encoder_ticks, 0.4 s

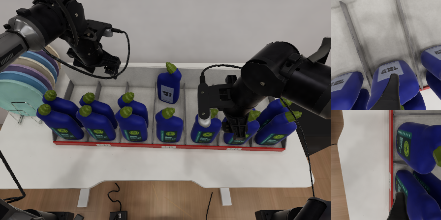R joints 39 80 -64 -8 68 -49, 235 -151 296, 17 0 -98, 98 -1 17, 60. L joints -18 104 -92 0 68 -1, 397 181 282, 19 -8 -98, -31 -95 2, 70. Camera 1 4 725, 51 -1 -86, -1 -100 1
2488,2956,1319,1962,2825,1486,60,1842,3236,1000,2052,2821,2039,70

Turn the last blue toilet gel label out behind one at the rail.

2218,2676,1529,1993,2787,1303,60,1651,3402,764,2141,2794,1219,70
